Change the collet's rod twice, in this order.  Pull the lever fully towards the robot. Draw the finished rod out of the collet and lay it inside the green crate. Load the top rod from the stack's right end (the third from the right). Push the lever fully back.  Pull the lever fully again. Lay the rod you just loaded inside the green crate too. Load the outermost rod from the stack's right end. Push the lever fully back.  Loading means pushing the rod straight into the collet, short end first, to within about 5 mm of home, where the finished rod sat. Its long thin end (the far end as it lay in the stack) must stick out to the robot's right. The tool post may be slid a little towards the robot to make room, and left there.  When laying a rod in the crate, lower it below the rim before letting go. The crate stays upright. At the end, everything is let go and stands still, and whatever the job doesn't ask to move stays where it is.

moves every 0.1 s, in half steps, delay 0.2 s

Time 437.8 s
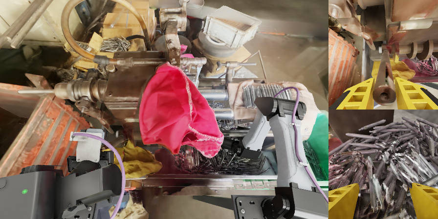C562 R557705315430554547556500583073 L452615279498575566600506496026

R500498496495500506500
R498498496495500506500
R498498496497500506500
R498498496497500506500
R498498496495500506500
R498498496495500506500
R500498496497500506495
R502498496497502506495
R504498496497502506495
R504498496495502506495
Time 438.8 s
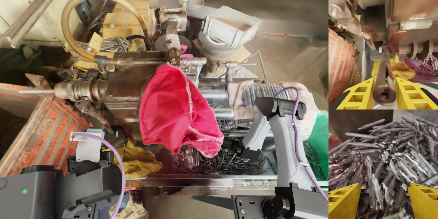C562 R557705315430554547556500583067 L452615279498575566600506496026

R504498496495502508495
R504498496495502508495
R505496494495502508495
R505492492495502509495
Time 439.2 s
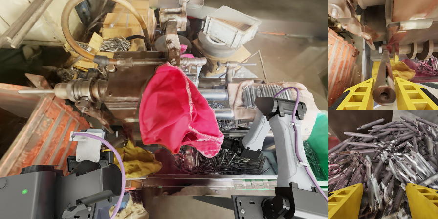C562 R558705315431554548556499583061 L452615279498575566600506496026

R503494492495502509495
R501494492495502509495
R501494492495502508495
R501494492495502508495
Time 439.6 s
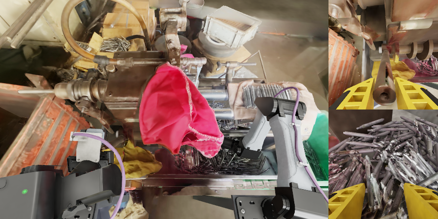C562 R558705316431554548556499583054 L452615279498575566600506496026

R501494492495502508500
R501494492495502508500
R501494492495502508500
R501494492495502508500
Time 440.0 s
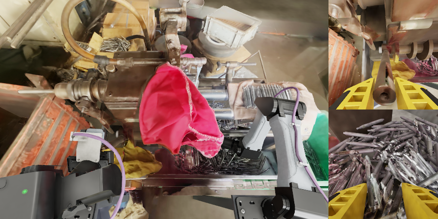C562 R558705315431554548557500582049 L452615279498575566600506496026

R501494492495502508500
R501494492495502508500
R501494492495500508500
R499496494497500506500
R494496495
R491494495
R491494495502494502500
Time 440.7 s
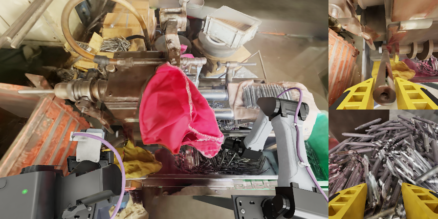C562 R559705315431554549559503581049 L452615279498575566600506496026

R490494497502494502500
R483480490504490515500
R474466481505486525500
R474466481506486523500
R473470485506486519500
R473472485506486515500
R476474481505484511500
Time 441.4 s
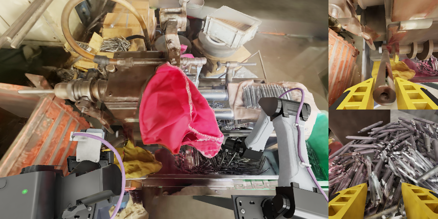C562 R559704314428551547558507581049 L452615279498575566600506496026

R476472479503482510500
R476470477501482508500
R477468475503480506500
R477468475503480506500
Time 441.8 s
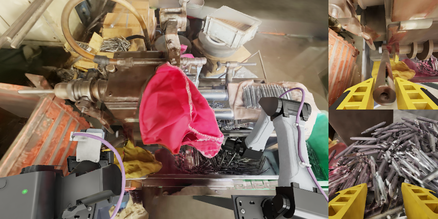C562 R558704312426551544556511582049 L452615279498575566600506496026

R480470482507482507500
R481472488509486507500
R481474492511486507500
R483472494511488507500
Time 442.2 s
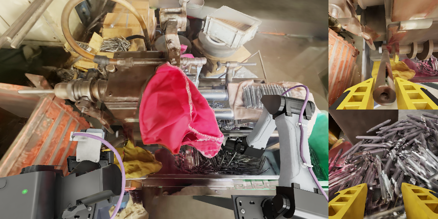C562 R558703310425553540554513583049 L452615279498575566600506496026

R482472496513488508500
R482472498513488508500
R484472498513488508500
R484472498513488508500
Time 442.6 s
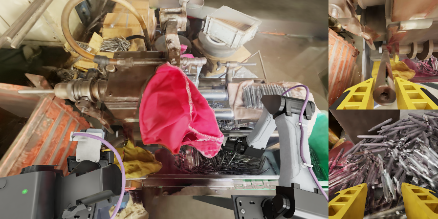C562 R557703309425553539553514583049 L452615279498575566600506496026

R484472500513488508500
R484472500513490508500
R484470502515490508500
R484470502515490508500
R484472500513490508500
